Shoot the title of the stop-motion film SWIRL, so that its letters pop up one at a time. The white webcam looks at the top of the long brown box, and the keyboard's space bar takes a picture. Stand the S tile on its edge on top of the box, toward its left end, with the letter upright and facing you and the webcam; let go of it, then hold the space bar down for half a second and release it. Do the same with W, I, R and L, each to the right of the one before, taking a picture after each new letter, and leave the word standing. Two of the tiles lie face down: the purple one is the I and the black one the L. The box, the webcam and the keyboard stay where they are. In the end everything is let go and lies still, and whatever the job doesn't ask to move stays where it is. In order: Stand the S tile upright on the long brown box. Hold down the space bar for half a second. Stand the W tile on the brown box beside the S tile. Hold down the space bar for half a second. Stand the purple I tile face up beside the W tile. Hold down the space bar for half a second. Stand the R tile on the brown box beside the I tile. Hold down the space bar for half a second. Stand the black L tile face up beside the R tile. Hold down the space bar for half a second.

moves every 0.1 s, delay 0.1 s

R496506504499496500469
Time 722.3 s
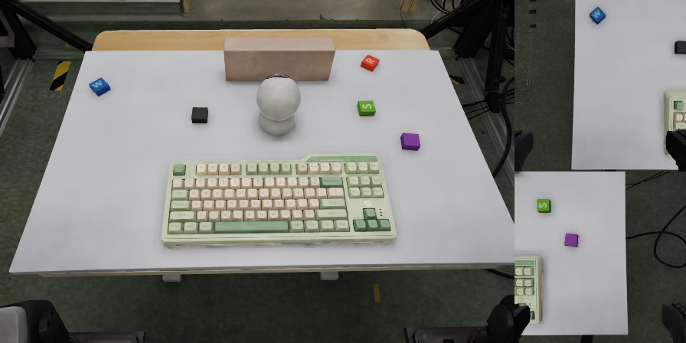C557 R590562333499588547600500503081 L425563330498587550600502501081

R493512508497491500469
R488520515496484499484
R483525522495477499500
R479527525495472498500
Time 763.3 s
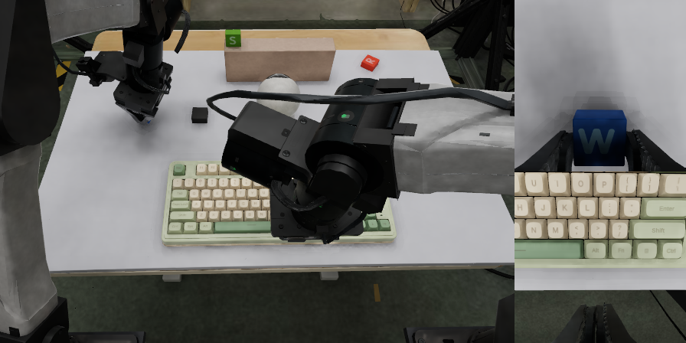C557 R518613303499598519600500504000 L448632367475596510526497597029

L499515495496500500522
L500514495497500500516
L500512495497500500500
L501507497
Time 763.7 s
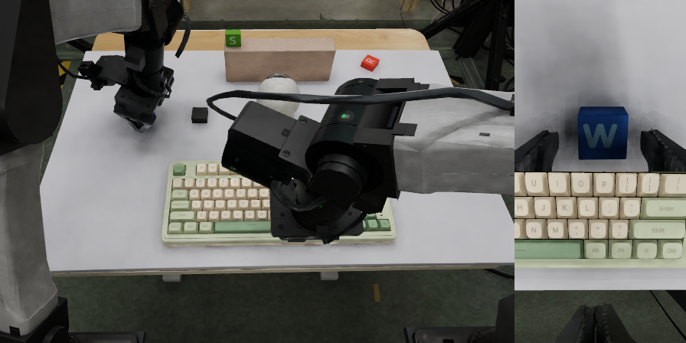C557 R518613303499598519600500504000 L448635365475596507526499597050

L501502501
L501492501500500499518
L501483501500500498518
L503484500498501493510
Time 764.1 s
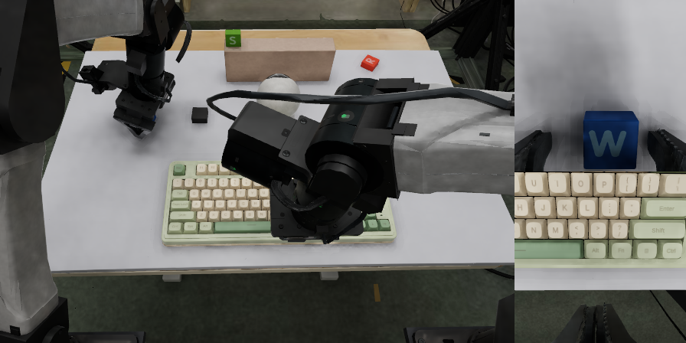C557 R518613303499598519600500504000 L448636365475597507526500597067

L506486498497502489500
L506490497495502482500
L505491496494502478500
L506489497494503474500
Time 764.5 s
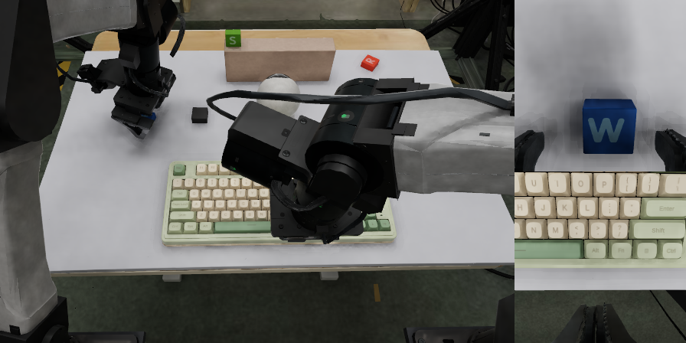C557 R518613303499598519600500504000 L449635365488599503525501597068

L508488497494504472500
L510488495493504470500
L512489493492505470500
L511490493492505470500
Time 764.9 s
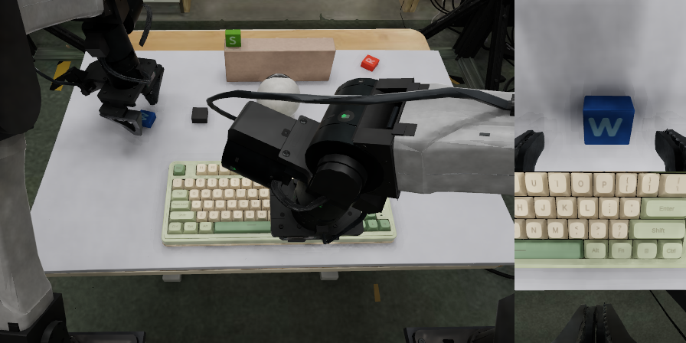C557 R518613303499598519600500504000 L449632365514599498525499597068

L510490492492504470500
L508492495493503471500
L506494498495503472500
L505497499496502479483
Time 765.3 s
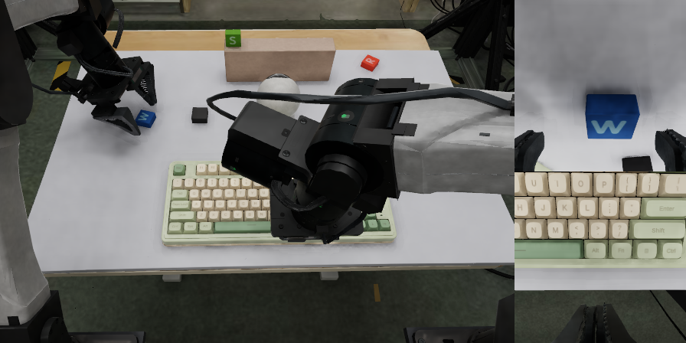C557 R518613303499598519600500504000 L449633365538592491526499597068

L505498499497502485483
L504497499498501490490
L503496500499501493500
L499498501499500494500
